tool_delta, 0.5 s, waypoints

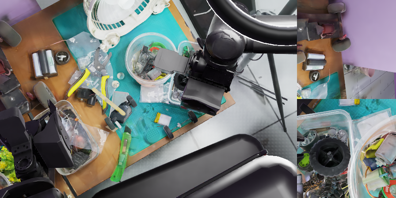R 141 1178 243, 2 100 -1, 32 1 95, 17. L -284 1066 177, -27 59 76, 94 0 33, 105. Camera 1246, 0 98 18, 100 0 0

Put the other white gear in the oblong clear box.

R503499506500501500515
